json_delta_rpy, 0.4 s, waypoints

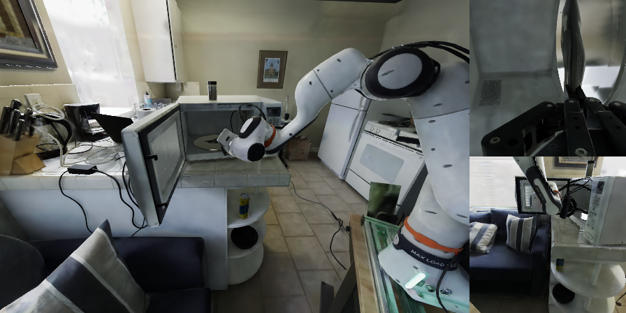R 806 -97 690, 83 -52 -20, -17 10 -98, 3. Camera 323 587 982, 45 -79 -41, -86 -50 2

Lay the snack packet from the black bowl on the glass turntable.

{"arm": {"position": {"x": 15.6, "y": -5.5, "z": -15.8}, "rotation": {"roll": 0.1, "pitch": -0.5, "yaw": 0.1}, "grip": 0.00}}
